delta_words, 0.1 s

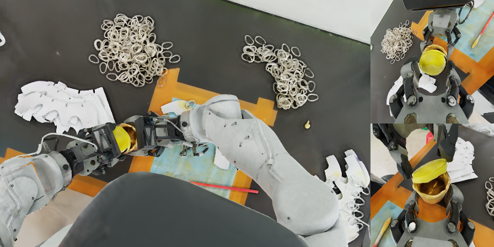R -137 1004 142, -93 34 -13, -14 1 99, 68. L -163 955 129, 62 64 45, 38 25 -89, 63. Camera 1038, 0 98 18, 100 0 0

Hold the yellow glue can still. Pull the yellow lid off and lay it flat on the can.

R right 2 away 2 tipaway 0 close 18 L right 1 up 14 near 1 tipright 1 close 18
